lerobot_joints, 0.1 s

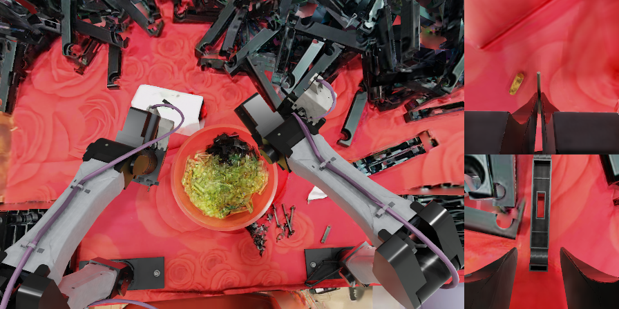R joints 35 101 70 -47 46 74, 341 -161 85, 53 -51 -67, -69 -72 0, 46. L joints -20 91 54 -46 0 0, 237 198 36, 12 -3 -99, -34 -94 -1, 3. Camera 148 1 784, 18 -1 -98, -5 -100 0
{"right_j1.pos": 35.0, "right_j2.pos": 101.4, "right_j3.pos": 69.9, "right_j4.pos": -46.7, "right_j5.pos": 46.4, "right_j6.pos": 74.3, "right_grip.pos": 53, "left_j1.pos": -19.5, "left_j2.pos": 90.5, "left_j3.pos": 54.1, "left_j4.pos": -46.3, "left_j5.pos": -0.5, "left_j6.pos": 0.4, "left_grip.pos": 3}

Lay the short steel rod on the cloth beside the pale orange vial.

{"right_j1.pos": 35.9, "right_j2.pos": 103.4, "right_j3.pos": 69.1, "right_j4.pos": -46.3, "right_j5.pos": 49.4, "right_j6.pos": 77.7, "right_grip.pos": 52, "left_j1.pos": -19.3, "left_j2.pos": 93.0, "left_j3.pos": 52.1, "left_j4.pos": -45.0, "left_j5.pos": -0.4, "left_j6.pos": 0.1, "left_grip.pos": 0}
